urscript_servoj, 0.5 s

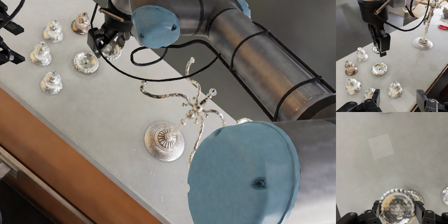R joints 111 -59 86 -117 -90 -25, 572 -53 82, 0 0 -100, -73 69 0, 60. L joints 53 -83 133 -180 -112 -155, 447 122 161, 24 -67 -71, -94 -34 0, 63. Camera 0 -1 847, 50 -25 -83, 15 -92 36
servoj([1.9458, -1.0298, 1.5019, -2.0462, -1.5690, -0.4326]) # right
rq_move(79) # right
servoj([0.9178, -1.4496, 2.3260, -3.1466, -1.9630, -2.7104]) # left
rq_move(73) # left

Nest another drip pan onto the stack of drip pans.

servoj([2.0071, -0.9421, 1.4939, -2.1243, -1.5698, -0.3733]) # right
rq_move(196) # right
rq_move(74) # left
